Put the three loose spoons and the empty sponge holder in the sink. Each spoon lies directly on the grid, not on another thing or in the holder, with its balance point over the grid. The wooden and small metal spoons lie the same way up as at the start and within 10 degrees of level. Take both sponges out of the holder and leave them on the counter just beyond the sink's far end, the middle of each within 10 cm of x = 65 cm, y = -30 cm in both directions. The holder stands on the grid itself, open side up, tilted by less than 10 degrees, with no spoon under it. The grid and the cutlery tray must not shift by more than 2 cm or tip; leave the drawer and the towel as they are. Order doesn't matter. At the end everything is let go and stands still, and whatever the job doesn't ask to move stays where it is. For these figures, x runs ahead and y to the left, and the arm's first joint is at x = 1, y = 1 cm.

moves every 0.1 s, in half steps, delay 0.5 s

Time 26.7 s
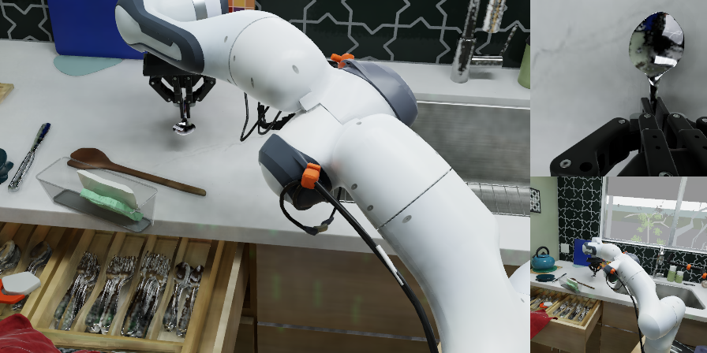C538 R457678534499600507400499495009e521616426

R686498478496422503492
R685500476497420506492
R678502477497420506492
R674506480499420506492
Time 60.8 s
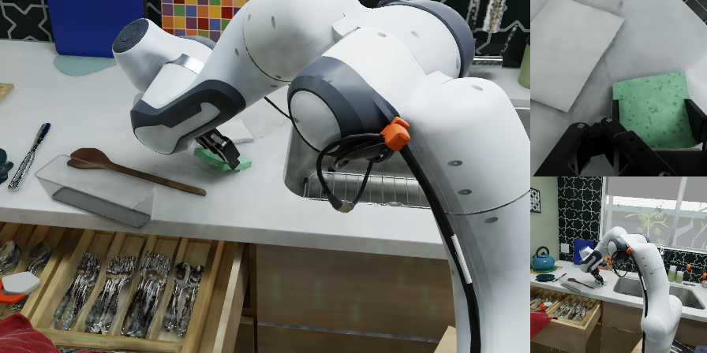C538 R478686506536588532567500426069e528583402

R484458484
R471434474505510509500
R460418467508522515500
R433420441511540526495
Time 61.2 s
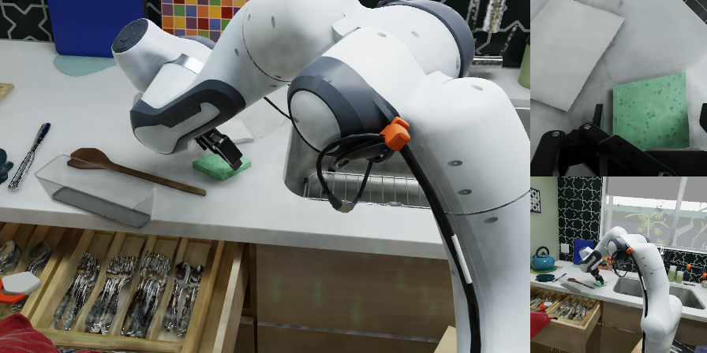C538 R478686506536588532567499426089e528583401

R406428419512554532495
R382446400513562538488
R369460394513566540492
R367472394511570540488
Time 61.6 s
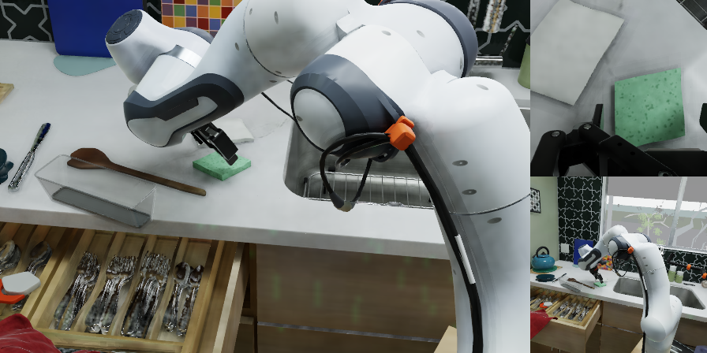C538 R475678505535588533564503423089e529582399

R368478398509572538494
R368480402509572538489
R363484406507574537494
R365490410506572535490
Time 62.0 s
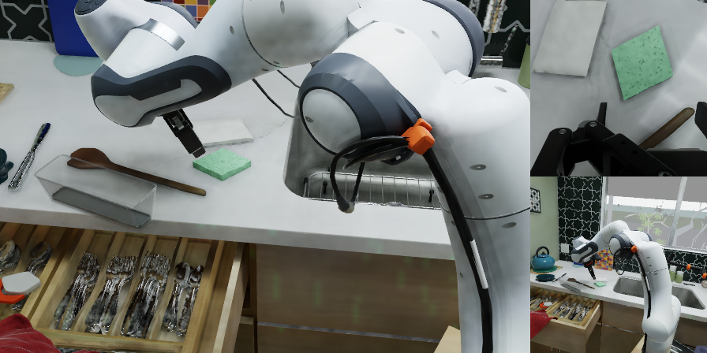C538 R459667492528591531537519409076e529580395

R366492414504570533495
R388496433503556527492
R406500449501546520500
R439506474500528512500
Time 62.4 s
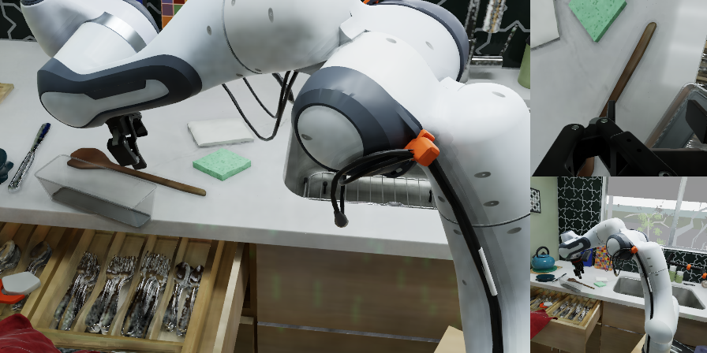C538 R440662475520594527497528404064e525580390

R463510491499516506500
R480512499498508502500
R486512500
R488512500
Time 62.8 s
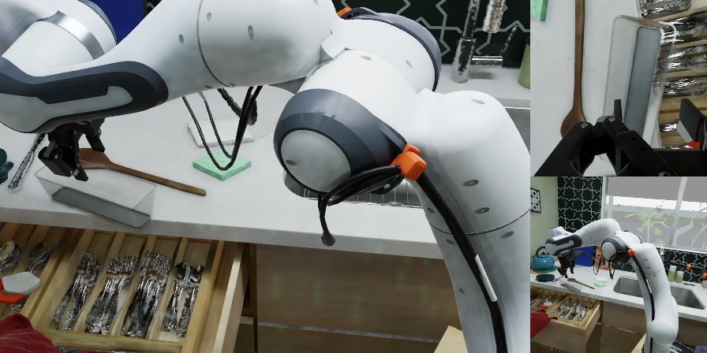C538 R424659463513596524463528411056e521583388

R488512500
R490512501
R492508499
R494504497
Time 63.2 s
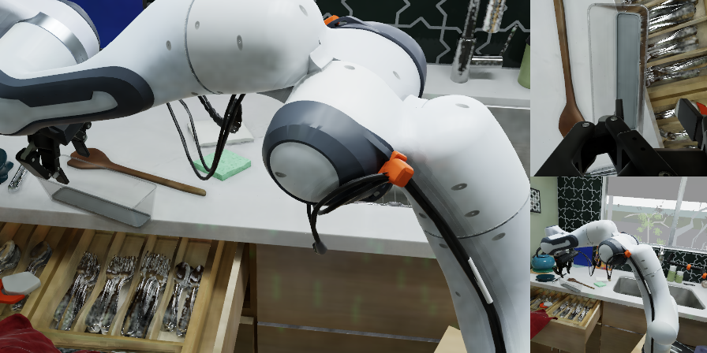C538 R421658462513596524457527414056e518585388

hold
hold
R504498501
R504498501
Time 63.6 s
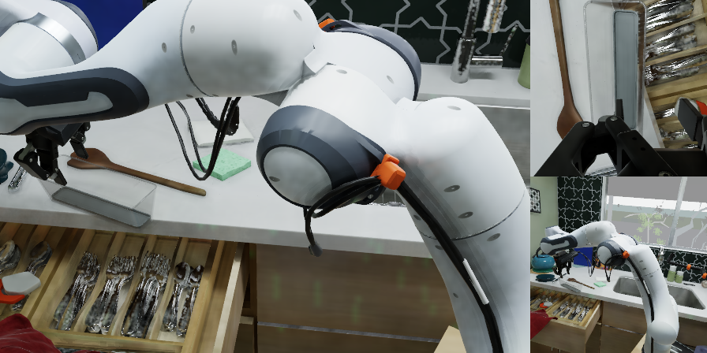C538 R419660462512597523456526414056e517587388

R504500501
hold
hold
hold
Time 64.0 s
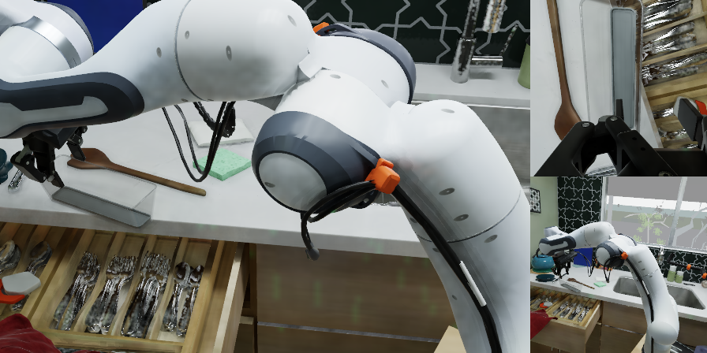C538 R419660462513596523456526414056e516587388

hold
hold
hold
hold
